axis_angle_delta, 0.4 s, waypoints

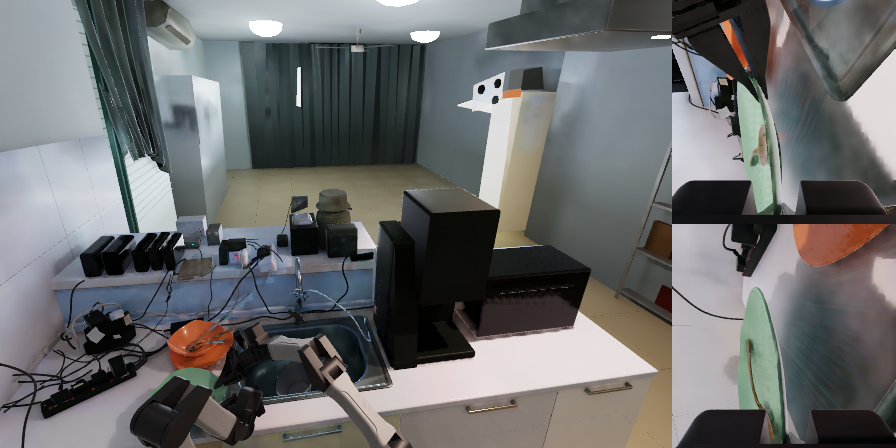R 360 254 69, -16 92 -37, 19 -34 -92, 3. L 253 287 73, 75 57 -35, -28 -20 -94, 4. Camera -540 9 992, 91 -15 -38, -16 -99 0

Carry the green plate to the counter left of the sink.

right position: 0.1 0.0 -1.5; rotation: -0.52 -0.49 -0.70 0.7; gripper: 0.0
left position: 0.1 0.1 -1.5; rotation: -0.50 -0.63 -0.59 0.6; gripper: 0.0
